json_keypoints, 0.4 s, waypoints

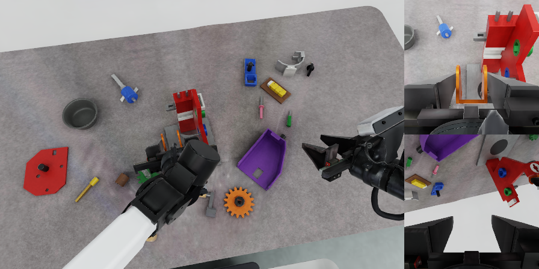R 308 -253 262, 70 41 -58, -25 91 34, 53. L 392 34 186, 78 7 -63, 9 -100 0, 41. Camera 162 1 748, 38 -6 -92, -16 -99 0
{"right": {"points": [224.3, -302.3, 332.3, 317.5, -286.0, 249.9, 299.1, -219.5, 274.9]}, "left": {"points": [298.4, 24.6, 261.6, 394.4, 3.2, 186.3, 388.7, 64.1, 186.6]}}

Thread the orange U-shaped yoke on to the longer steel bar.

{"right": {"points": [224.3, -302.5, 332.0, 317.6, -286.9, 249.4, 298.9, -219.2, 274.8]}, "left": {"points": [298.7, 19.1, 261.0, 392.3, 17.5, 185.3, 390.5, 37.5, 185.3]}}
